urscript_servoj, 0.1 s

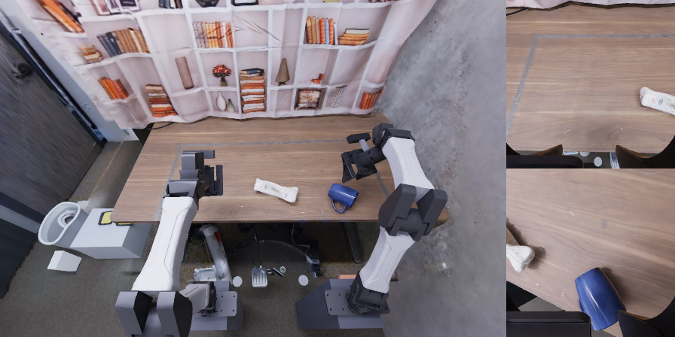R joints -15 118 114 -74 -21 -29, 403 -311 144, 27 30 -91, 32 -92 -21, 72. L joints -1 74 70 -43 -1 0, 330 247 205, 69 1 -72, 0 -100 -1, 73. Camera -68 77 822, 62 1 -78, -1 -100 -2
servoj([-0.2568, 2.0644, 1.9935, -1.2966, -0.3718, -0.5101]) # right
rq_move(7) # right
servoj([-0.0193, 1.2848, 1.2193, -0.7425, -0.0183, -0.0005]) # left
rq_move(3) # left

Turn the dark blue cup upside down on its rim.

servoj([-0.1473, 2.1056, 2.0536, -1.3384, -0.1535, -0.5788]) # right
rq_move(0) # right
